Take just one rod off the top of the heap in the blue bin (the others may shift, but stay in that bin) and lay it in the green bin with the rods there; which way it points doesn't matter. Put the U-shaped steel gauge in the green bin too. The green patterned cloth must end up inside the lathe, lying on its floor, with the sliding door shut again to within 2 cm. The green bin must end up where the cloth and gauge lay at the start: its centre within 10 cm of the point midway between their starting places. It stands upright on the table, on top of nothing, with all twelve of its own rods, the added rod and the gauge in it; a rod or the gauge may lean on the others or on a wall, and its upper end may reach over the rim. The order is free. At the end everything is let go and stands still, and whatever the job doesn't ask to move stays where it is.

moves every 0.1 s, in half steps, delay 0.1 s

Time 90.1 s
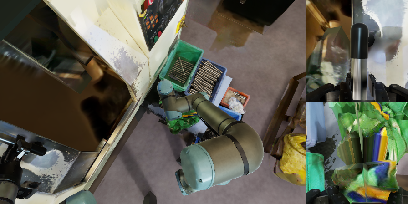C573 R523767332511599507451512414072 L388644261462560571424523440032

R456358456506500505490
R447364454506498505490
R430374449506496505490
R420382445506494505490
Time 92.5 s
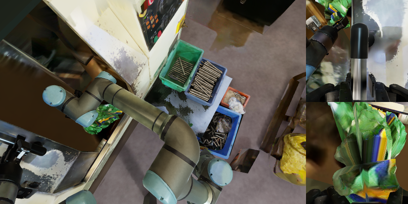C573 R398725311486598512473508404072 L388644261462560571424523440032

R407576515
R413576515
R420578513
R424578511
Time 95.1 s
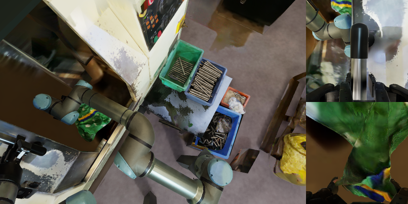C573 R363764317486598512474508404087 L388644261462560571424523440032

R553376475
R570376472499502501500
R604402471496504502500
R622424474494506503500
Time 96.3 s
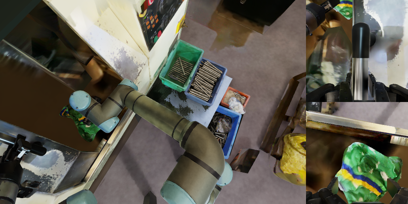C573 R424730303485599506465501406087 L388644262462560571424523439032

R648496490 L521500536
R650500494499506499500 L527500547
R650502494499506499495 L538500562
R650502497499506499495 L541500571
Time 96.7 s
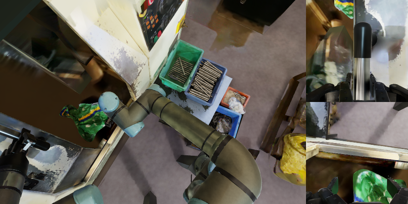C573 R451729301486599505462500408087 L391644267461560570424522439032

R649506507499504499495 L551498586
R648510520500506497500 L555498594
R639518544500506497500 L561498602
R632524560498504496500 L562498604
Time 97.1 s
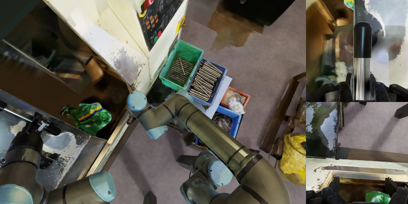C573 R475730302487599505459499409082 L399643280461560570424522439033

R615532588497502494490 L563498605
R606534598497502494490 L562498607
R592538613498502493490 L564498608
R587538618498502493500 L564498608
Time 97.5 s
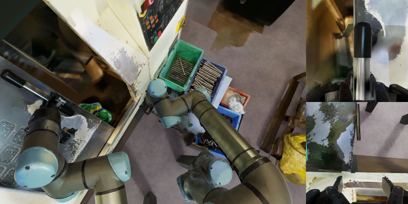C573 R499737318491600504457499410072 L410643301462560570424523439032

R581540621498500493489 L563500605
R581540621497500494489 L563500605
R581540621497500494489 L562500601
R581540621497502494500 L559500598
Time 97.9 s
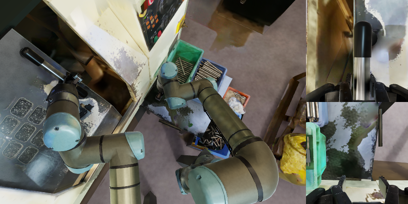C573 R514744340495600502456500410062 L421643319462560570424523439032

R578538613497502494493 L551500586
R573534606497502494493 L548500577
R554526580498500496494 L538502562
R539520558 L535502554
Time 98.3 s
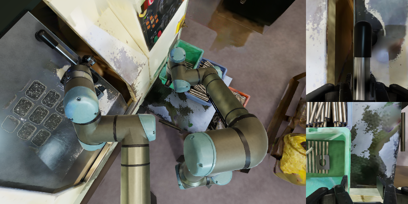C573 R528751360499600500455499411055 L430642334462560570424523439032

R519508526 L527502541
R510502512 L523502535
L518502528
L516502523
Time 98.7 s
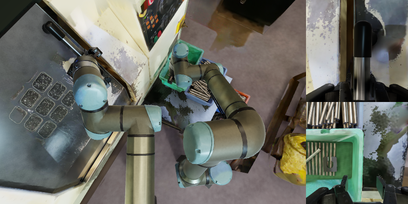C573 R531753365499600500455500411055 L434642341462560570424523439032

L515502522
L515502522
L512502517
L509502508
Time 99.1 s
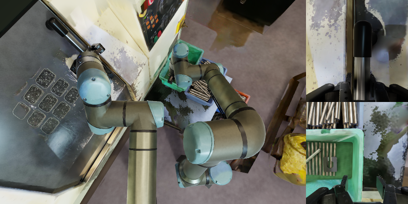C573 R531753365499600500455500411055 L436642344462560570424523439032

L506502503
L506502503
L506502503
L506502503
L506502503
L506502503
R500516500 L508498497500502500515
R500534500 L511496491500502500515
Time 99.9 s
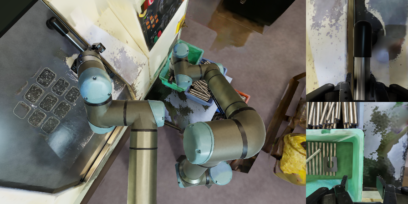C573 R531753365499600500455500411055 L436642344461560570424523439032

R500560500 L517484475500502500523
R501572499 L517472464500500500511
R501570499 L529454437500500500508
R500562497 L534442419
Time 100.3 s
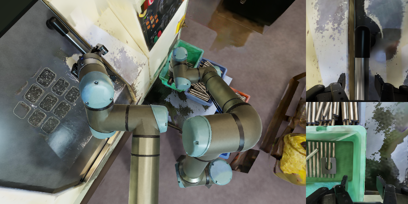C573 R531760366499600501455500411055 L438640341462560571423522440055

R500552497 L525450387501500499508
R500550497 L511466371501500499508
R500542497 L490496357500500500519
R500540497 L480508359500500500512
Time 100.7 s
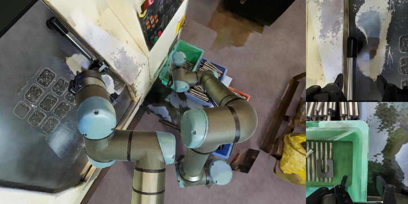C573 R532771366499600501455500411055 L442632319462560571424523440063

R500526497499500499472 L474518369500500500524
R498514496499500499472 L476518379500500500514
R498504496499500499472 L484514411500500500513
R498502496499500499486 L488510434
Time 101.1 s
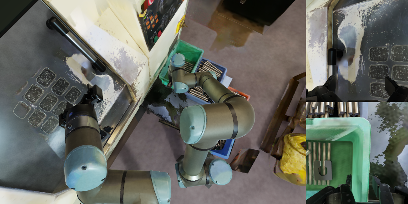C573 R532775366500600500455500411034 L438634296462560570424522439087

L496504469
L499502486
hold
hold
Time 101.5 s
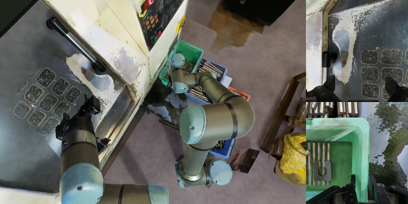C573 R532775365500600500455500411026 L437635290462560570424522439088

R495502493
R494502486
R486500474
R482498464
R477500454
R477500451
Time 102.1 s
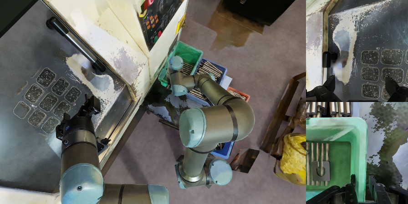C573 R530775362501600500455500411027 L437635290462560570424522439088

R474500449
R474498449
R474498449
R474498449
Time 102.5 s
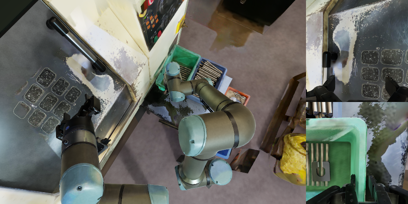C573 R525775353501600500455500411027 L437635290462560570424522439088

R473500450
R473498450500498500500
R475498450
R474498449
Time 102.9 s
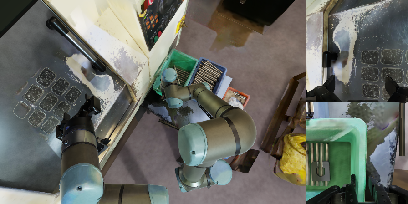C573 R520775344501600500456500410027 L437635290462560570424523439088

R475500450
R474498449
R475498450
R474498449
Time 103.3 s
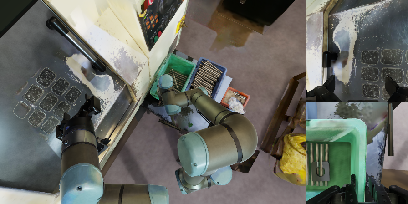C573 R515774335501600500456500410027 L437635290462560570424523439088

R475500450
R474500449499498501500
R475498450
R474498449
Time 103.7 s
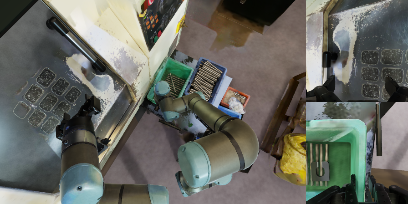C573 R511774326500600500456500410027 L437635290462560570424523439088

R474498449
R474498451
R479498458
R482498464
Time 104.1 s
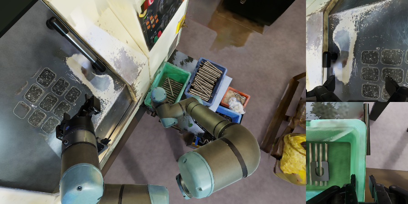C573 R506774317500600499457499410026 L437635290462560570424523439088

R489498479
R495500490
R501500499
hold
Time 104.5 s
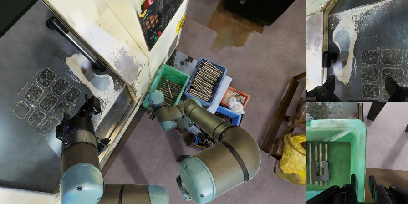C573 R504774314500600499457500410026 L437635290462560570424523439088

R501496501500500500517
R504492504500500500517
R505476507500500500524
R503462508500500500513
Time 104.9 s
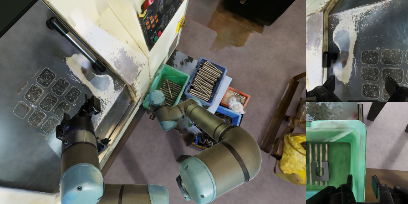C573 R505773314500600499457499410041 L437635290462560570424523439088

R502428507501500501508
R502402504
R505374510503500500515
R508368515501500499514
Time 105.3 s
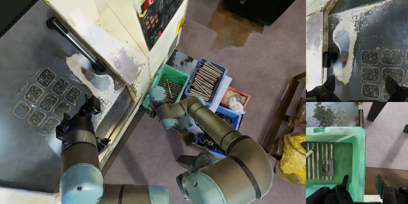C573 R505760315500600499457499410051 L437635290462560570424523439088

R512372522501500499529
R512380522500500500518
R509410517500500500522
R508432512500500500511
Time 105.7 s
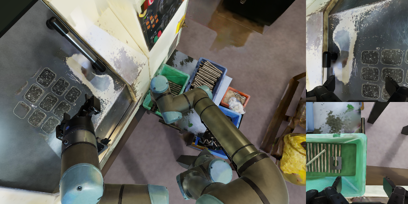C573 R507740318500600500457500410076 L437635290462560570424523439088

R503468506500500500507
R503484506
hold
hold
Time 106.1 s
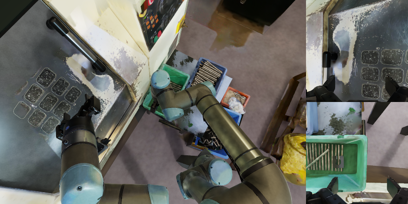C573 R508731319500600499457500410087 L437635290462560570424523439088

hold
hold
hold
hold
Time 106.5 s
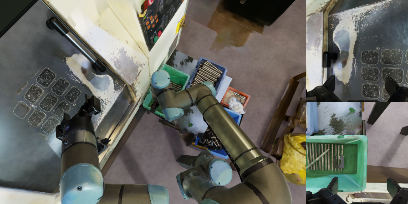C573 R508731319500600499457500410087 L437635290462560570424523439088

hold
hold
hold
hold
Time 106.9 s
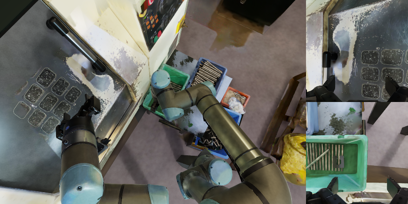C573 R508731319500600499457500410087 L437635290462560570424523439088

hold
hold
hold
hold
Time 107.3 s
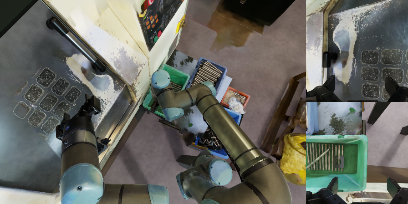C573 R508731319500600499457500410087 L437635290462560570424523439088

done
